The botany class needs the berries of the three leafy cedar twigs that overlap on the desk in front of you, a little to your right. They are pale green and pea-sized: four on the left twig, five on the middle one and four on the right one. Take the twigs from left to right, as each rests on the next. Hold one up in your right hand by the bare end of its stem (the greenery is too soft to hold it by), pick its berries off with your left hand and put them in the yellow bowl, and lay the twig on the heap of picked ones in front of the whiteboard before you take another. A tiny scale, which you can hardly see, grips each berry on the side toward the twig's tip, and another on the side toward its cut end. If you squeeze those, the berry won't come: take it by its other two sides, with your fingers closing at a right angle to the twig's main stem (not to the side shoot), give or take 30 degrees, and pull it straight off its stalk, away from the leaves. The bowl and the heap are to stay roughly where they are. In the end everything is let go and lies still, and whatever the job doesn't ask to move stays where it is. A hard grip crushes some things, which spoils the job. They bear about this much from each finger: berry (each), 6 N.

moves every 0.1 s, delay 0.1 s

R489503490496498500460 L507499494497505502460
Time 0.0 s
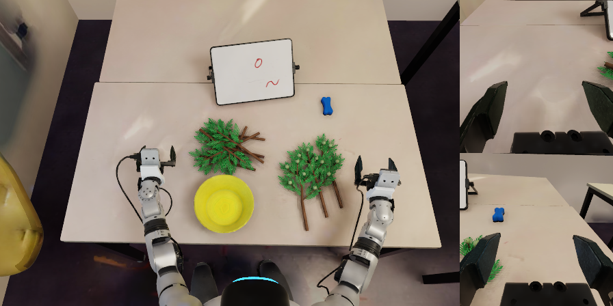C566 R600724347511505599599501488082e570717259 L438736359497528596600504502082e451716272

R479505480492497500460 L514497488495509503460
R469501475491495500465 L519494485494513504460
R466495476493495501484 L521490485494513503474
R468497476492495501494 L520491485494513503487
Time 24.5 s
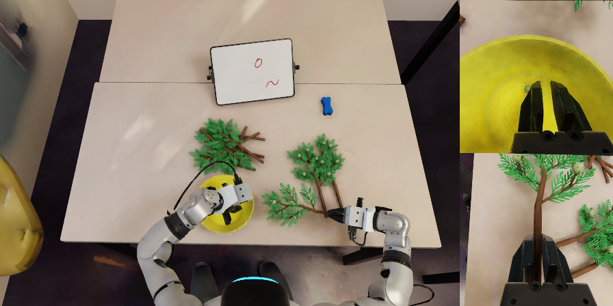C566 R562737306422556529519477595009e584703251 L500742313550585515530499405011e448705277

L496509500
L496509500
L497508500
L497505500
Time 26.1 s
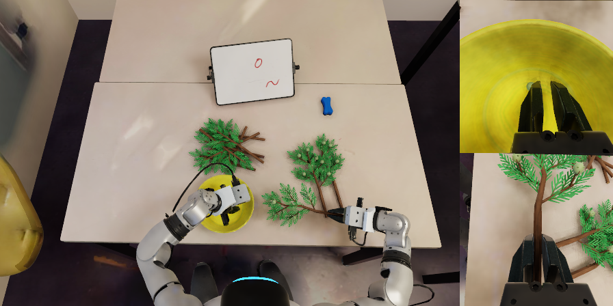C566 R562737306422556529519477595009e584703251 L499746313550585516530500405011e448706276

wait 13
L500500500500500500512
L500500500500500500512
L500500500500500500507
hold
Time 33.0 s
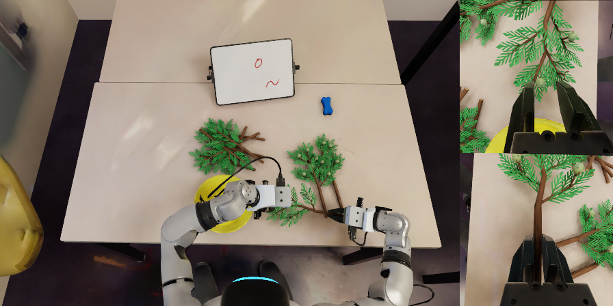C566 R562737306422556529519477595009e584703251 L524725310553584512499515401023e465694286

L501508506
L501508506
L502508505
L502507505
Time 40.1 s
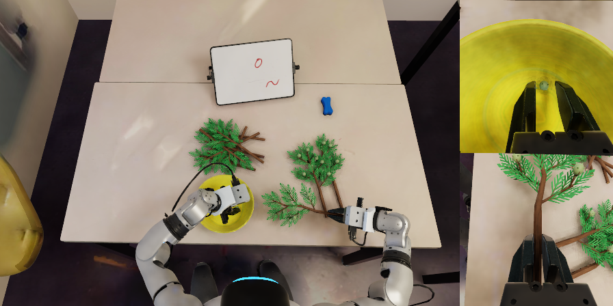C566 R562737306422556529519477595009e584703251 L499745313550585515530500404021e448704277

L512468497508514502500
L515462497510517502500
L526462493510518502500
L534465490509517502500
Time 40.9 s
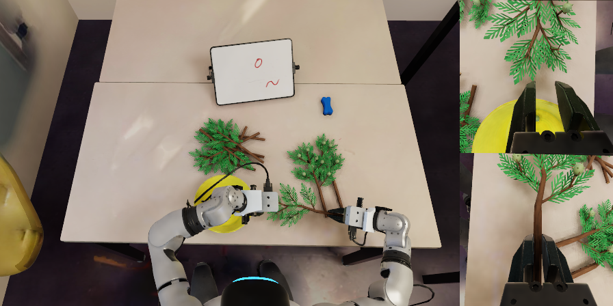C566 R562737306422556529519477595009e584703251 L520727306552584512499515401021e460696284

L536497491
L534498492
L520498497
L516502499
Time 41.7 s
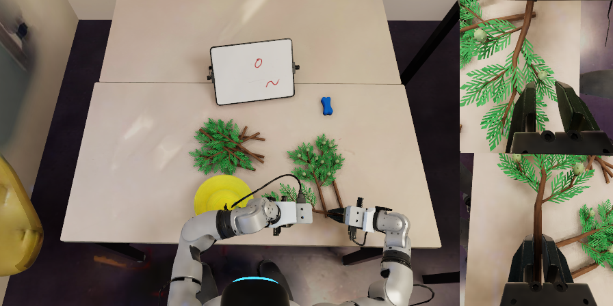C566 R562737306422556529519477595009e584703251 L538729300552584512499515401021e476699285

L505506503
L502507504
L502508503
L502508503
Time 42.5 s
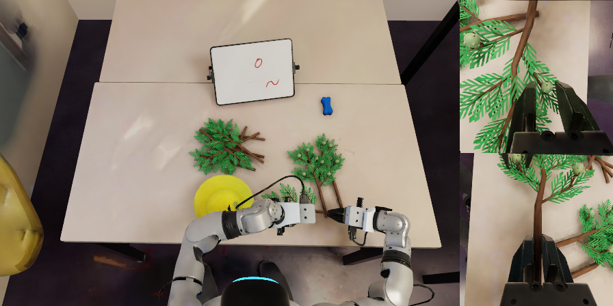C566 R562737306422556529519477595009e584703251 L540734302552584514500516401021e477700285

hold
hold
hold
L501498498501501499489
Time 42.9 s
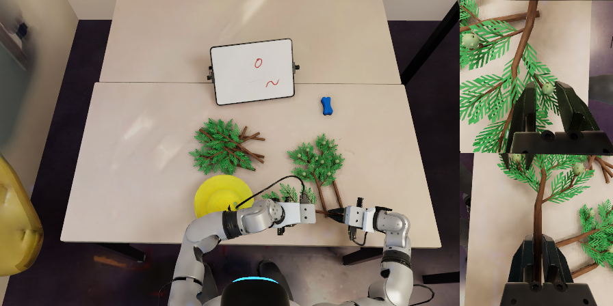C566 R562737306422556529519477595009e584703251 L540735302552584514500516401021e478700285

L501497498501501499489
L501498498500501500493
hold
L497486497
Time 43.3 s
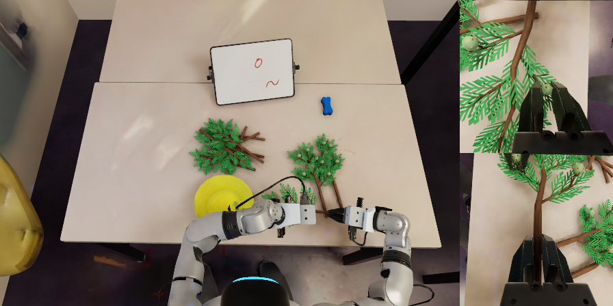C566 R562737306422556529519477595009e584703251 L540734302552584514500517401011e477699285

L494473495499499500500
L482475501498496499500
L471486509496493498500
L465493515495492498500
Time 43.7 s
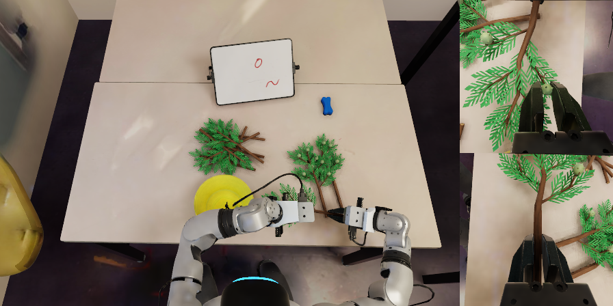C566 R562737306422556529519477595009e584703251 L534728304551584516505515401011e474697286

L479496507496496499500
L480497507496496498500
L474498511496494498500
L466498517495492498500e472491496
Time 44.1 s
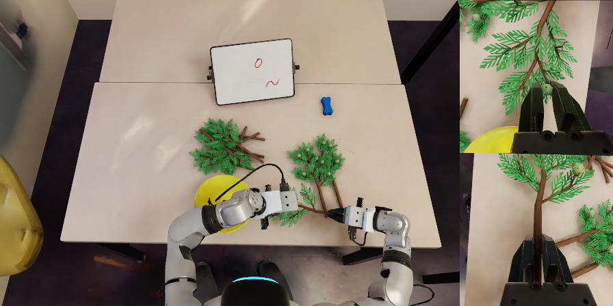C566 R562737306422556529519477595009e584703251 L524727309550585516514510402011e466696286

L478497510496495498500e481491497
L478500510496495498500
L474501512496494498500
L465501518496492499500
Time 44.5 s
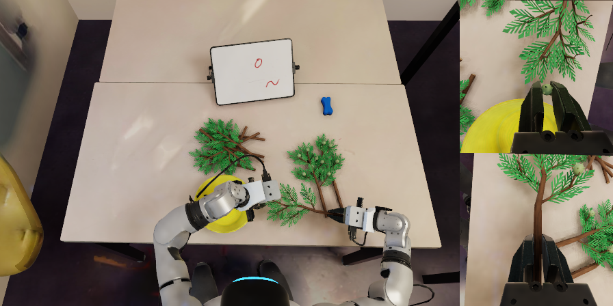C566 R562737306422556529519477595009e584703251 L514727314551585516522505403011e459694284

L477501511497495499500
L479510511498496499500
L476518511498496499500
L475518512498495500500
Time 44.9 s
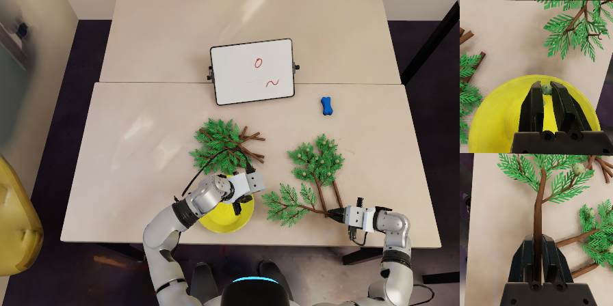C566 R562737306422556529519477595009e584703251 L505731317551585515528500404011e453694282

L481519509
L487521506
L488521505
L491515504
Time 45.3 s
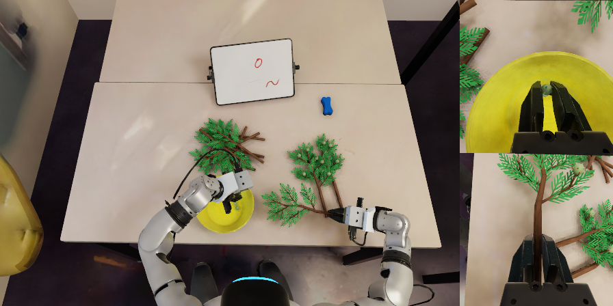C566 R562737306422556529519477595009e584703251 L500738319550585515530498405011e451697281

L492512504
L493510503
L494509503
L494508502
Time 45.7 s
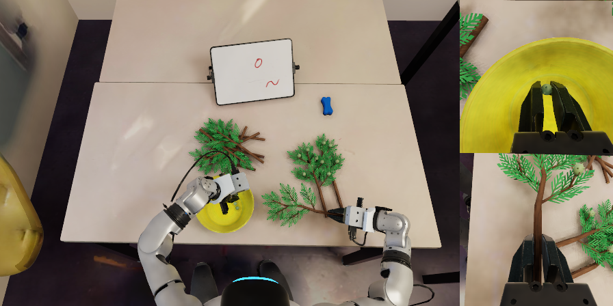C566 R562737306422556529519477595009e584703251 L499742320551585515530499405011e450700280

L494508502
L495507502
L495507502
L496504501
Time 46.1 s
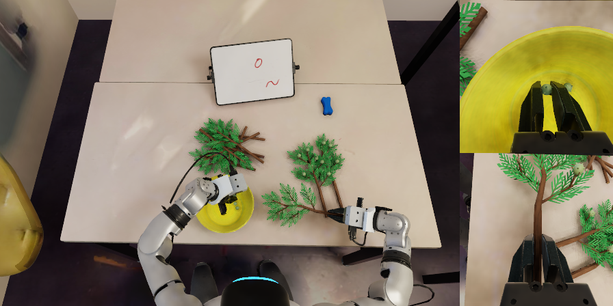C566 R562737306422556529519477595009e584703251 L497745320550585516531499405011e450701279

L498502501
hold
L498500501
hold
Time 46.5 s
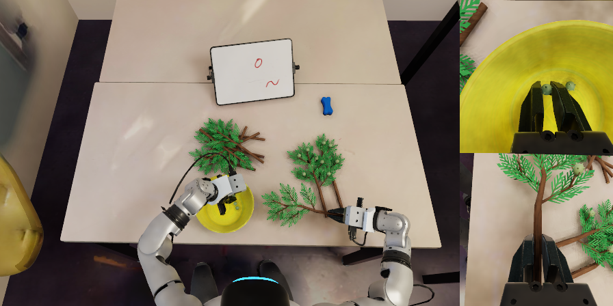C566 R562737306422556529519477595009e584703251 L497746320550585516531499405011e450701279

hold
L499500501500500500512
L499500501500500500512
L499500501500499500507
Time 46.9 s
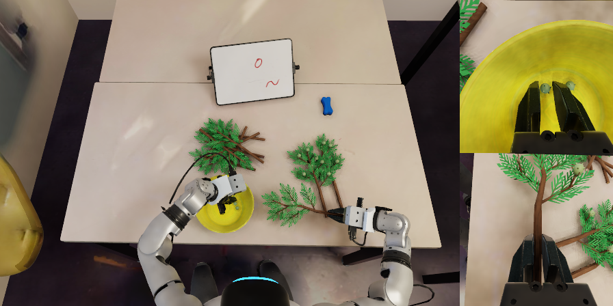C566 R562737306422556529519477595009e584703251 L497746321550585516531499405021e450701279

hold
hold
hold
L504485499503505500500
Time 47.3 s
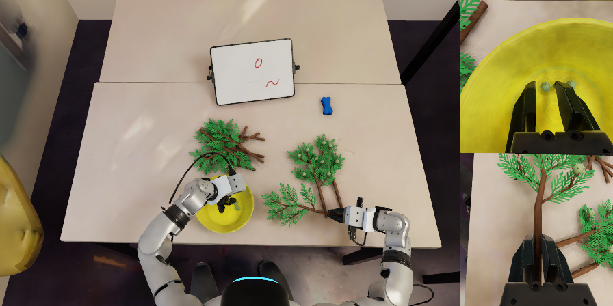C566 R562737306422556529519477595009e584703251 L497746321550585515531499405021e450700279

L508470498505510501500
L513454497508515502500
L515448496509517503500
L522449495509517503500
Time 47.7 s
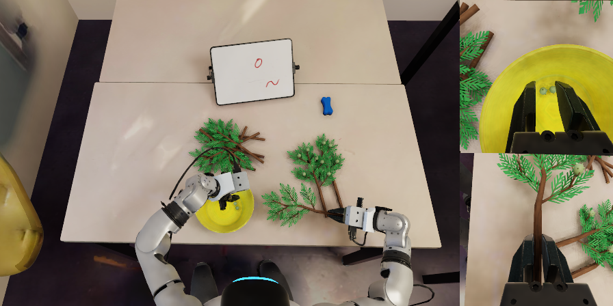C566 R562737306422556529519477595009e584703251 L501731320552584516516508402021e451694281

L530453495508516503500
L536471495505510502500
L537486497502505501500
L535495499
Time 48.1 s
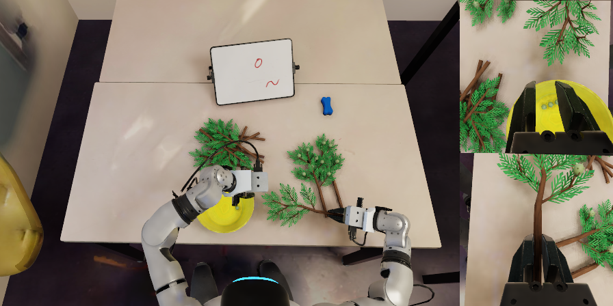C566 R562737306422556529519477595009e584703251 L514719317553584512499515401021e458686284

L535496501
L536498501
L537498502
L522497503
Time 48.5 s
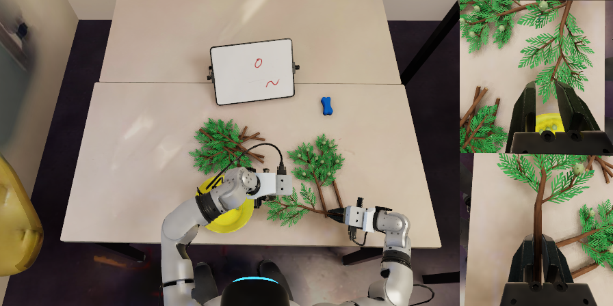C566 R562737306422556529519477595009e584703251 L528718316553584512497516401021e469686286

L522498504
L529498502
L537498501
L521498506501497501500
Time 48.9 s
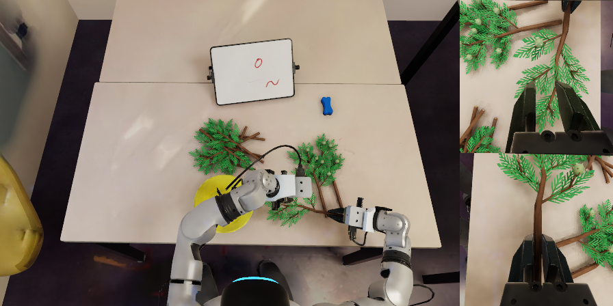C566 R562737306422556529519477595009e584703251 L539718314553584511498515401022e479685286

L516503508502497501500
L515507507
L518509504
L513507507
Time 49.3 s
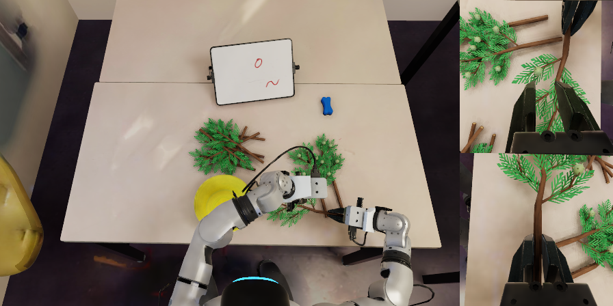C566 R562737306422556529519477595009e584703251 L547720314553584512499515401022e488684283

L508505506
L502506507
L499508507
L499509506
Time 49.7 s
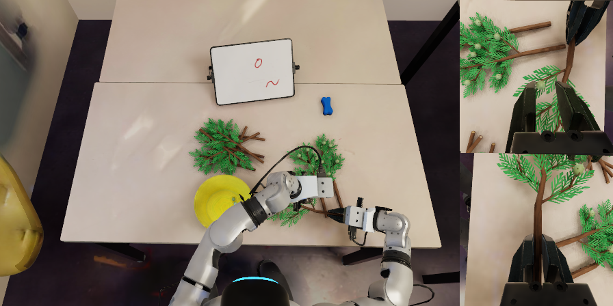C566 R562737306422556529519477595009e584703251 L550721315554583513500516401022e493685281

L499510505
L499511504
L499511504
L498508504
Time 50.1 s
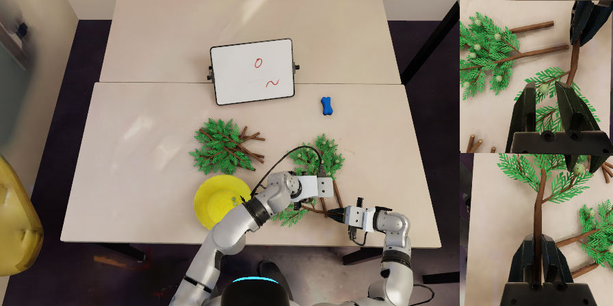C566 R562737306422556529519477595009e584703251 L551724316554583513500516401022e494686281

L497505504
L496504503
L497503502
L497503501
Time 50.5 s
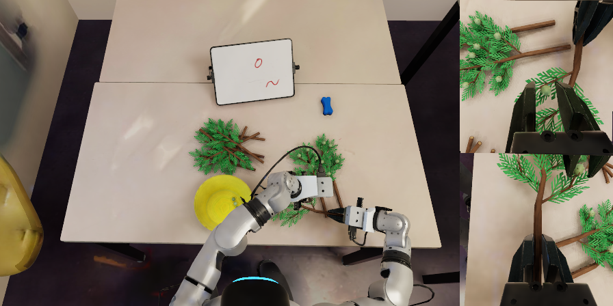C566 R562737306422556529519477595009e584703251 L550725316554583514500516401022e495686280

L497503501
L498502501
L499501501
L499501502
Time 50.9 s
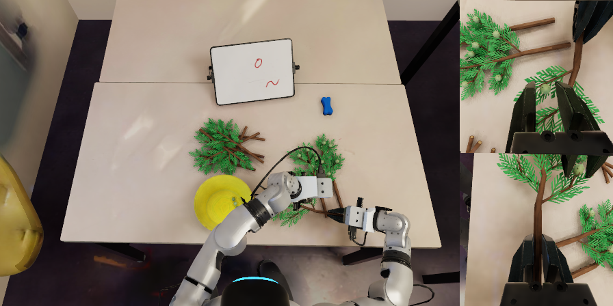C566 R562737306422556529519477595009e584703251 L550726316553584514500517401022e495686280

hold
hold
hold
hold
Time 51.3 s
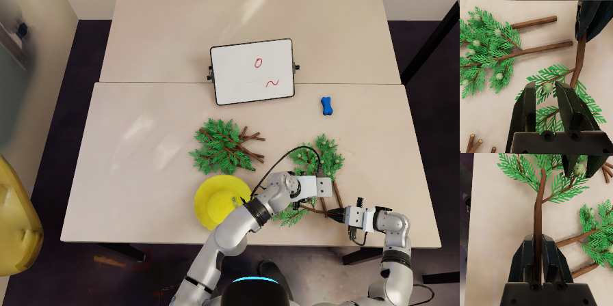C566 R562737306422556529519477595009e584703251 L550726317552584514500517401022e495686280

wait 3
L500500499500500500488
L500502499500500500488
L501502499500500500494
L500503499
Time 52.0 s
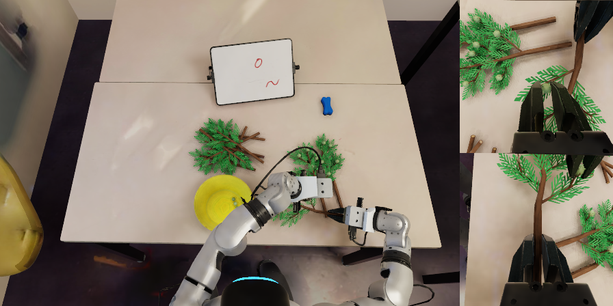C566 R562737306422556529519477595009e584703251 L550726316553584515499517402011e494686281

L497491496
L495479493
L483480490496497499500
L473487487495495498500
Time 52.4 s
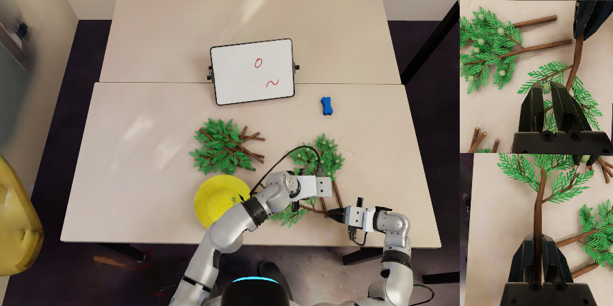C566 R562737306422556529519477595009e584703251 L547721316551584516502518402011e489685283

L470493486495495497500
L470496484495495498500
L469496485494495497500
L466497488494494497500
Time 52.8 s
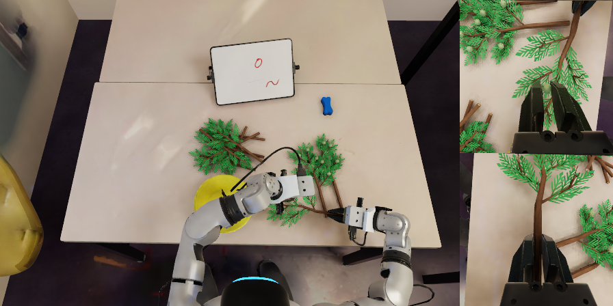C566 R562737306422556529519477595009e584702251 L533720314550585516511512401011e476687286

Re501494502 L466497488495494497500
Re501493502 L466496488495494497500
L465496489495494497500
R495501504497504502492 L465497490496494497500
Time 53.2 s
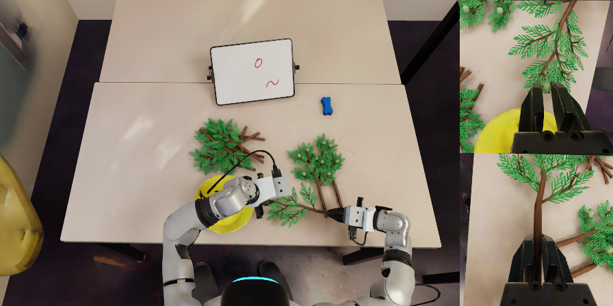C566 R561737306422556529519477596009e584701252 L519720312549586516520506402011e463690286

R493498511496507503492 L465500491496494497500
R490498513494508503492 L468501492496494497500
R486497519492511505492 L473510493497495497500
R481496524491514507492 L475519495498496497500e472507484
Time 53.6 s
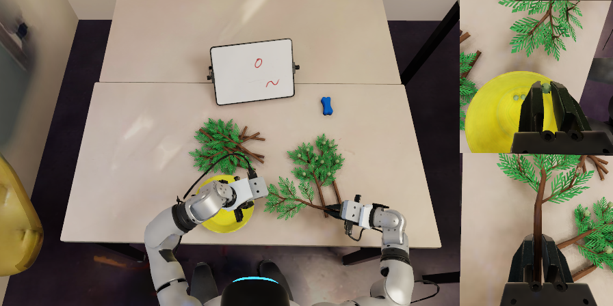C566 R559736311423554533529483594009e584701252 L506723310549586516529501404011e453693282

R485497520493512506492 L483515497499498498500e479503487
R481498520492512505492 L491517498
R475498524492514506492 L496525497499501497500
R476498522493512505492 L494523500
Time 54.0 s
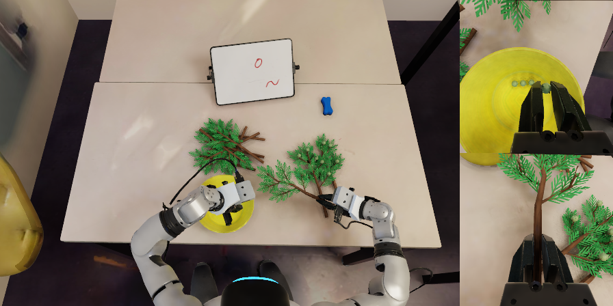C566 R552734320425551542545494589009e583701255 L500731309549586515531499405011e447696279

R474501519494510504492 L495519503
R471501521495510503492 L496518503
R465501522496510503492 L494522503
R475501516497508501492 L495515503
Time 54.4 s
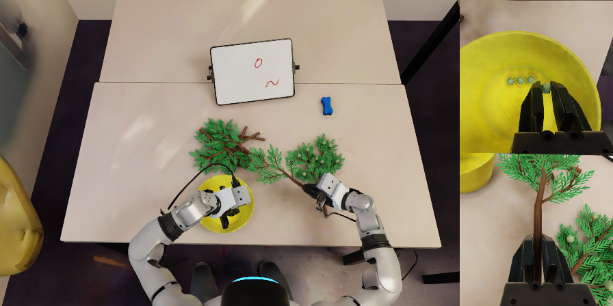C566 R543735328428550549557502582009e580702259 L499739309550586515530499405011e445700276

R474502513498506500492 L495512503
R469502514499505500492 L495513503
R461502516499505500492 L494516503
R473501513500504499492 L496511503
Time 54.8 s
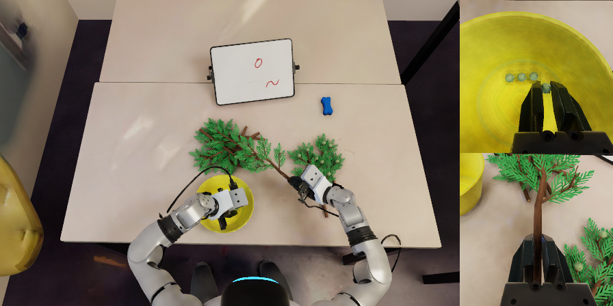C566 R532736334432550553563504577009e575704264 L497745309550585515530499405011e444702275

R473503512500504498492 L498504502
R469503514500504498492
R463503517500505498492
R476503513501504498492
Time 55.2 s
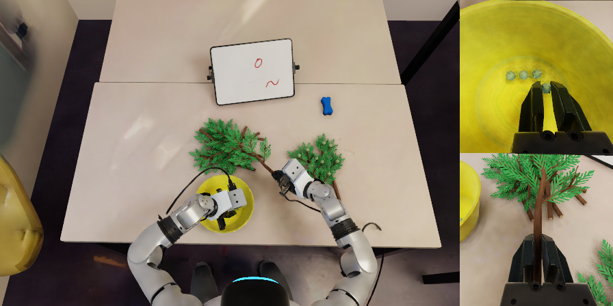C566 R521736339434550556567506574009e569706269 L497746310550585515530500405011e443703274

R481508512501503497492
R483511512501503497492
R479511512502501498492
R485509511502501497492
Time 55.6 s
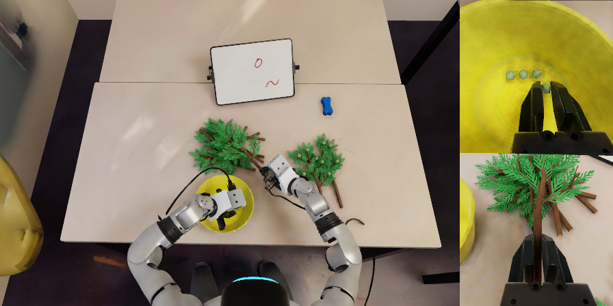C566 R514741343436550558571507571009e562708273 L497746310550585516531499405011e443703274

R491504508503501497492
R494504506503500497492
R493504505503499497492
R493506504502498497492
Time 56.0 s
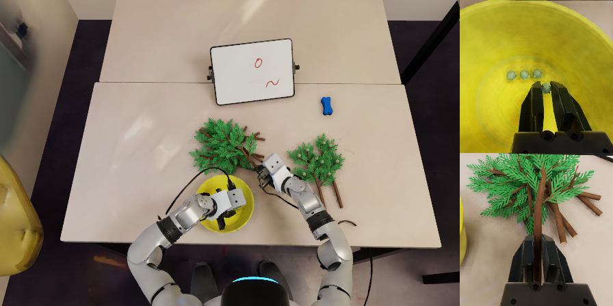C566 R512744345438551560572507569009e557709275 L496746310550585516531499405011e443703274

R493503504503498497492
R493502504503498498492
R492502504503497498492
R493502504503497498492
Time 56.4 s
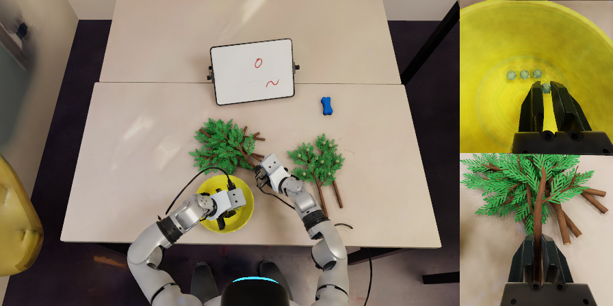C566 R511746346439551560573507568009e555709276 L496746310550585516531499405011e443703274

R495500503503498497492
R496498502503498497492
R495495501503497497492
R495495501503497497492
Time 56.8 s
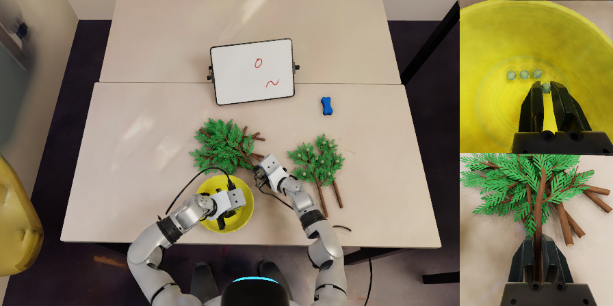C566 R510748347439551560573507568009e553709276 L496746310550585516531499405011e443703274

R495495501503497497492
R495495501503497498492
R496496501502498498492
R498497501
hold
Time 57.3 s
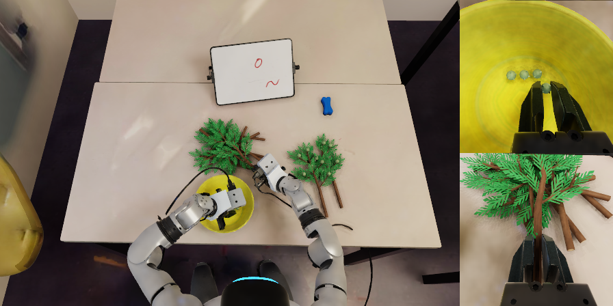C566 R509746347438551560571504570009e553709276 L496746310550585516531499405011e443703274

hold
hold
hold
R500500500500500500525 L500500500500500500512
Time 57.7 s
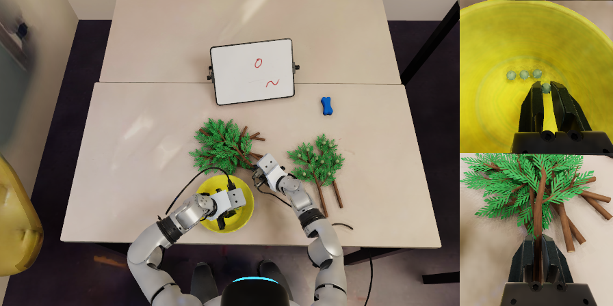C566 R509746347438551560571503570009e553709277 L496746310550585516531499405011e443703274

R500500500500500500525 L500500500500500500512
R500500500500500500519 L500500500500500500507
hold
hold
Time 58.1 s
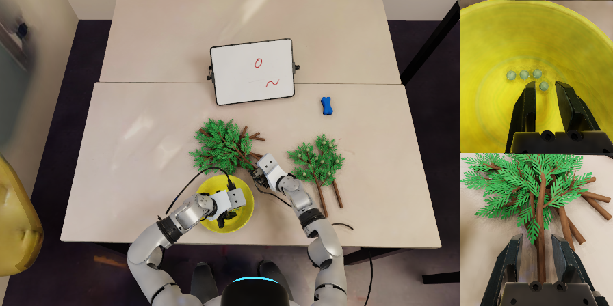C566 R509746347438551560571503570032e553709277 L496746310550585516531499405022e443702274

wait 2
L493487501
L486474503
L489475502
R505484496 L487465502
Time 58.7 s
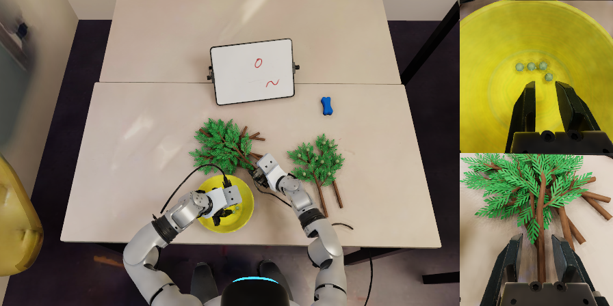C566 R509746347438551560571503570032e555708276 L492740311550585517532501405022e441698273

R510469491 L481453503
R517469484499503501500 L481456504
R521477478498507502500 L488470501
R525481477498509503500 L490480501
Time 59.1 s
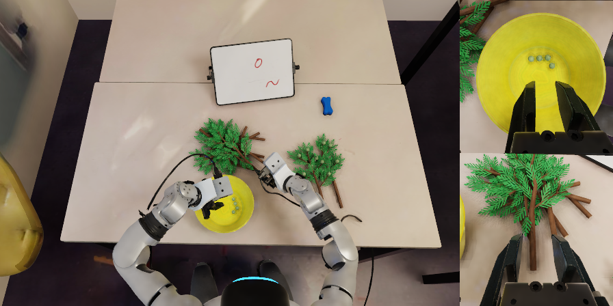C566 R517739343443553562574501567032e563707273 L487726312550585516530500405022e438691273

R513484485499505503500 L492487502
R516489486500506503500 L495494502
R526496485499509502500 L498499502
R535497481499512501500 L499499503
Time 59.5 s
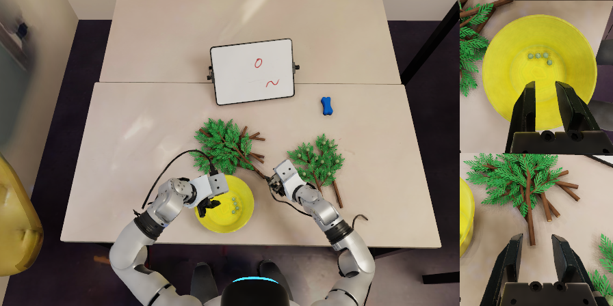C566 R525737336449554566580502560032e572707266 L485723312551585515530499405022e438688272

R522494487500509502500 L499499503
R523493487500509502500 L499499502
R529495485500511502500
R537496482499513501500
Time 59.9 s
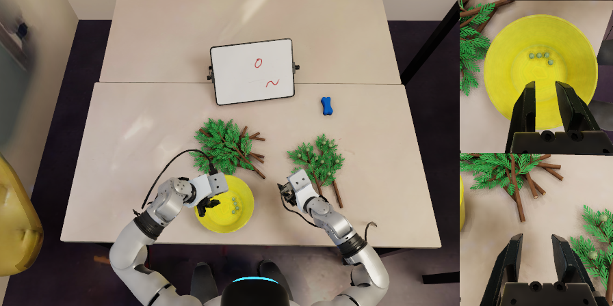C566 R536737330457556571587503550032e578707258 L485722313551585515531499405022e438688272

R524494488500509502500
R524492489501509502500
R530495486501511501500
R538496482500513500500
